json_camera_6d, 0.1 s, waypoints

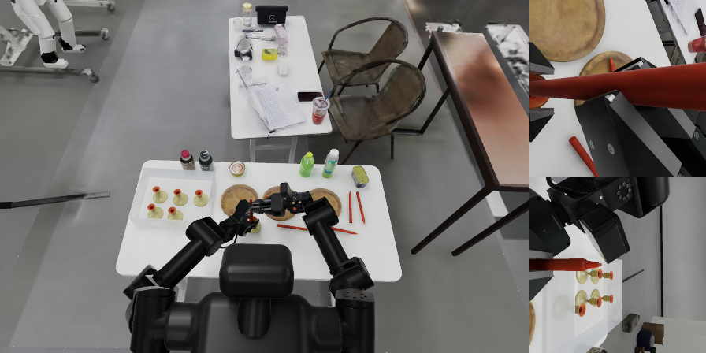R -41 122 1284, -97 11 22, 3 -84 55, 11. L -51 184 1382, 50 -12 86, 74 57 -36, 33. Camera 1338, 2 -55 -84
{"right": {"position": [-0.041, 0.122, 1.284], "rotation": [-0.243, -0.538, -0.807, 0.032, -0.836, 0.548], "gripper": 0.011}, "left": {"position": [-0.051, 0.184, 1.382], "rotation": [0.444, -0.813, -0.375, 0.742, 0.569, -0.355], "gripper": 0.033}}

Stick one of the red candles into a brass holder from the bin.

{"right": {"position": [-0.039, 0.122, 1.286], "rotation": [-0.243, -0.534, -0.810, 0.028, -0.839, 0.544], "gripper": 0.000}, "left": {"position": [-0.052, 0.185, 1.383], "rotation": [0.447, -0.815, -0.370, 0.743, 0.568, -0.354], "gripper": 0.020}}
